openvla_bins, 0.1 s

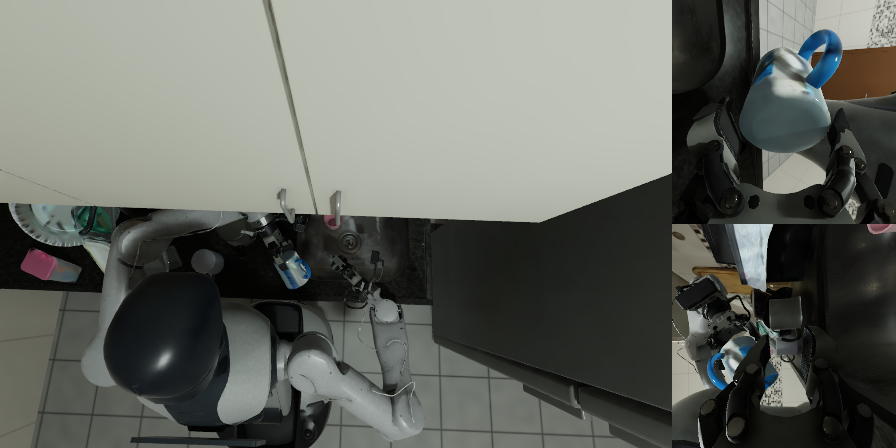R -1 123 1179, -68 -69 24, 10 24 96, 33. L -161 121 1091, 42 83 35, 2 38 -92, 88. Camera 1424, 0 -22 -98

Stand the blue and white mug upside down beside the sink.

131 118 136 124 138 127 72 125 128 131 137 130 134 99
